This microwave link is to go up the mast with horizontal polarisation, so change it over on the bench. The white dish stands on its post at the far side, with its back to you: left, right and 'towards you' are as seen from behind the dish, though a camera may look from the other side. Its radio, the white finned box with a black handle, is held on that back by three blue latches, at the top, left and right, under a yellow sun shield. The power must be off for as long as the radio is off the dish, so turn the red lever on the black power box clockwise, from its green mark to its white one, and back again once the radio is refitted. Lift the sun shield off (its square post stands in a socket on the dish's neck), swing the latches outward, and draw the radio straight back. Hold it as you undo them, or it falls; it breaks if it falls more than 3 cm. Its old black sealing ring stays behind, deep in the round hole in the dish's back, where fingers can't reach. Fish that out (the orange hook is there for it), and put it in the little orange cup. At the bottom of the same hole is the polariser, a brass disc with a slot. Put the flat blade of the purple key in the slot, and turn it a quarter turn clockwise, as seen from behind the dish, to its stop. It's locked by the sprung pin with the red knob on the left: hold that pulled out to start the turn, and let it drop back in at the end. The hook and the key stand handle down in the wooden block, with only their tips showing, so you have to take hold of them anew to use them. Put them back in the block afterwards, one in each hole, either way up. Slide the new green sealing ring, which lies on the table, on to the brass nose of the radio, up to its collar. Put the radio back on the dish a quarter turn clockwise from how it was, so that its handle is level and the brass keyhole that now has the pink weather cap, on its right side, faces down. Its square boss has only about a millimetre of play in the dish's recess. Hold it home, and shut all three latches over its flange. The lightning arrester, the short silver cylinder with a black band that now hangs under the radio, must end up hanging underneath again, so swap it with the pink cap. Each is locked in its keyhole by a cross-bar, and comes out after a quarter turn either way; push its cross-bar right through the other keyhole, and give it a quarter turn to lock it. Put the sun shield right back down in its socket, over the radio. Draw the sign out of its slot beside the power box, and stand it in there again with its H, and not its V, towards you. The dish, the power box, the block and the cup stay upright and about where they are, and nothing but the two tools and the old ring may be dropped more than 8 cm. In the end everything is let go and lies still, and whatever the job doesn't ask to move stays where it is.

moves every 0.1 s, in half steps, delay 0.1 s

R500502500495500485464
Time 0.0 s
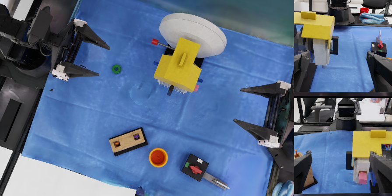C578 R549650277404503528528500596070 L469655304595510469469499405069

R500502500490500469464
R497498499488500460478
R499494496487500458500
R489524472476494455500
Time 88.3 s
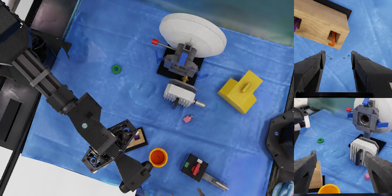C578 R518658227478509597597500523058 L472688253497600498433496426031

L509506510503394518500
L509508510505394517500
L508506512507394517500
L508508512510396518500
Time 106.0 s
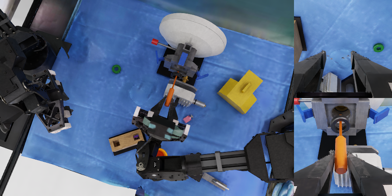C578 R512681287532531590594503466013 L441677280517598506466500594030

R495512489
R495514489
R495510489
R498506492
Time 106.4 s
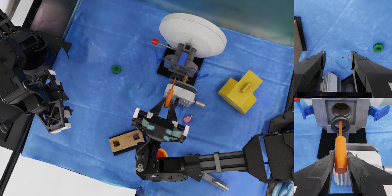C578 R511683286532531590594501466013 L441677280517598506466500594030

hold
hold
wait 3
R489498485499482498490
R477492467497468499490
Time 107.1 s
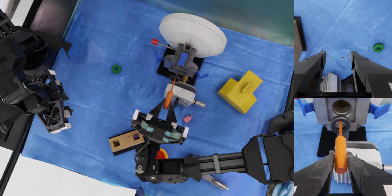C578 R511684286530531590595500469013 L441677280517598506466500594030

R478488448496456499490
R485482440494452502490
R501486437492452500490
R511492440489454497490
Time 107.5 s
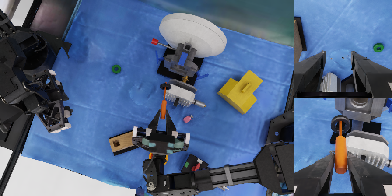C578 R508684276505534594600498495013 L441677280517598506466500594030

R516494436487454498490
R520498435487454498490
R520500435489454497490
R520500435488454495490
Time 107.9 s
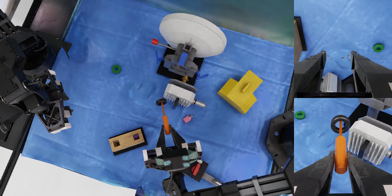C578 R510685265481542589597496523013 L441677280517598506466500594030

R520502435488456495490
R519500433489454497490
R519504433487454498490
R520504435487454498490
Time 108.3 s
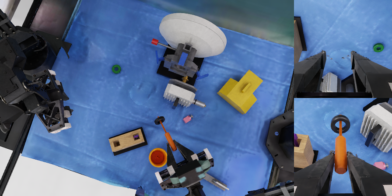C578 R513685253459549577587496549013 L441677280517598506466500594030

R520504435488456495490
R521504439490458495490
R514504456493470498490
R511504463493474498490
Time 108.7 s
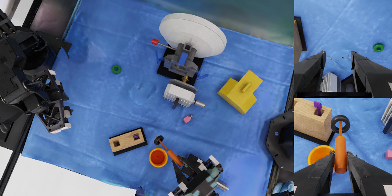C578 R516686243444555562573498568013 L441677280517598506466500594030

R511506467493476498490
R511506469493476498490
R512506471495478497490
R509504481497486497490
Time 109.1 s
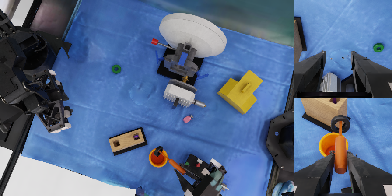C578 R517687238437558552564500577013 L441677280517598506466500594030

R505508488497490497490
R504514492496492495490
R505518496496492495490
R506520498494490494490
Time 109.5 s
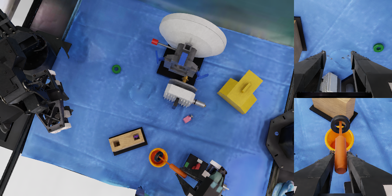C578 R518689236436560548559500581013 L441677280517598506466500594030

R504520499494492494490
R503514503496496495490
R502508508
R502504508
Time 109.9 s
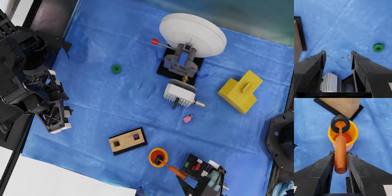C578 R518691234435562543556500583013 L441677280517598506466500594030

R502504508
R502502508
R502504508
R502504506
hold
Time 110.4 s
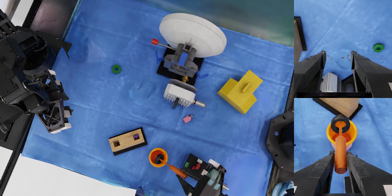C578 R518691235436563544556500583013 L441677280517598506466500594030

hold
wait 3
R501508502
R501518502
R500526500
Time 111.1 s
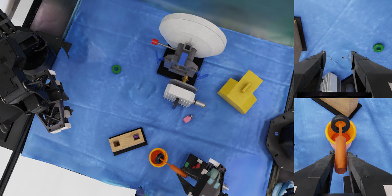C578 R518692236435563543556500583013 L441677280517598506466500594030

R500534500
R503534503513488490490
R502528506525474480490
R503518510542458468490
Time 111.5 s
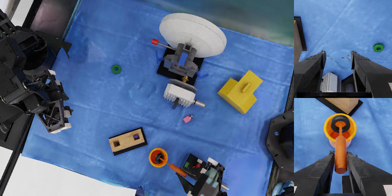C578 R519696236435563543550493586013 L441677280517598506466500594030

R502510514550448459490
R502502514555442456490
R502494514553440456490
R500488513552440459490
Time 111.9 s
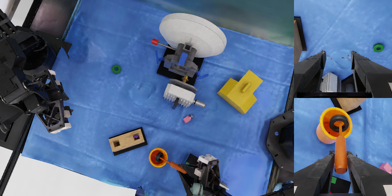C578 R519697238438566542514456589013 L441677280517598506466500594030

R497484511550440459490
R494484508548440460490
R489480505546438460490
R484476501545438463490
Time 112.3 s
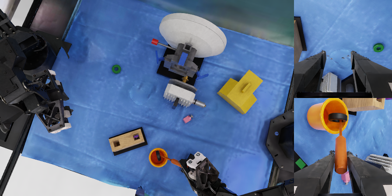C578 R519695241442570541458431559013 L441677280517598506466500594030

R482476502545438463490
R479476498545436463490
R480478498545436463490
R479480494544434465490
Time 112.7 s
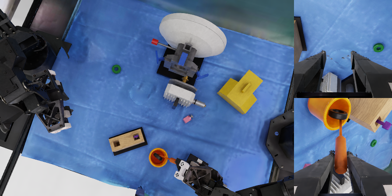C578 R517693242445573539423437510013 L441677280517598506466500594030

R479480494544434465490
R481484491535444470490
R483488493528454475490
R485494492523462480490
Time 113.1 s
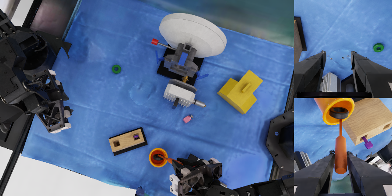C578 R515690242446575537416455469013 L441677280517598506466500594030

R485498492519468481490
R489500493511482488490
R492502494503494497490
R489468497492502494490
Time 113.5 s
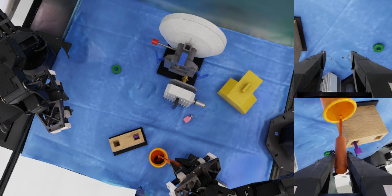C578 R514689242447577536419468450013 L441677280517598506466500594030

R484440503486504488490
R460416514486500481490
R440406523489492478490
R410418528495472476490
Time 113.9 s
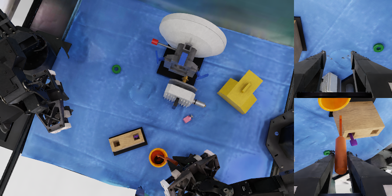C578 R509677244456584531418476449013 L441677280517598506466500594030

R391436534498458473490
R375466537498446473490
R370492540496438474490
R379522534493438479490
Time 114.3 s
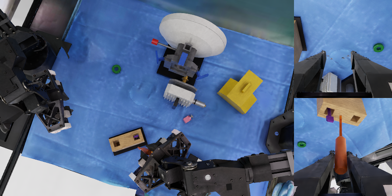C578 R488671252464592519437491423013 L441677280517598506466500594030

R392540531492442481490
R426544512494464487490
R457546497495486489490
R479522488494496495490
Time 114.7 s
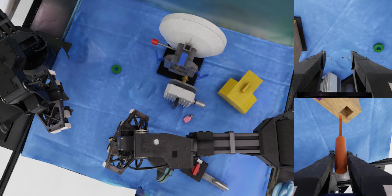C578 R475680258472596509456495410013 L441677280517598506466500594030

R490506482
R495492485
R496488489
R494488487
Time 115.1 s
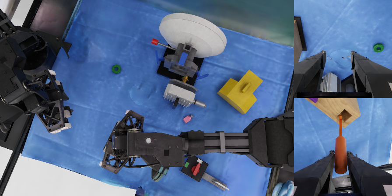C578 R474681257474596508456495410013 L441677280517598506466500594030

R496490487
R496494489
R498496492
R498498494
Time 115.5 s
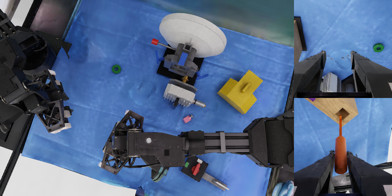C578 R474680257473596507457494410013 L441677280517598506466500594030

R498496494
R500498494
hold
hold
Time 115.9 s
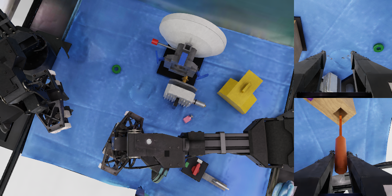C578 R473680256472596506457494410013 L441677280517598506466500594030

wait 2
R502506499
R506510500
R506516500
R504516499
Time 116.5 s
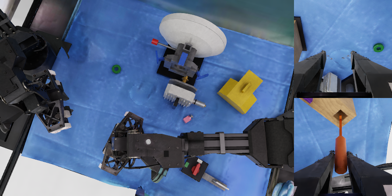C578 R474683256473596506457494410013 L441677280517598506466500594030

R498520501501500491490
R494530500500500481490
R494548500499500477490
R494556502500500481490
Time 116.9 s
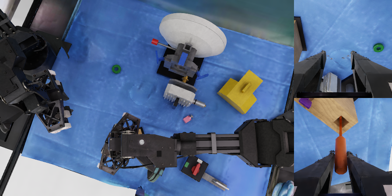C578 R472689256481598506457497410013 L441677280517598506466500594030

R498534501501500489490
R500526500
R500524500
R500530500
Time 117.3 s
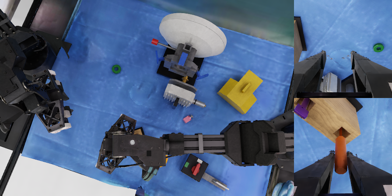C578 R472695256485599506457499410013 L441677280517598506466500594030

R502526499
R504514499
R504508501
R505506503
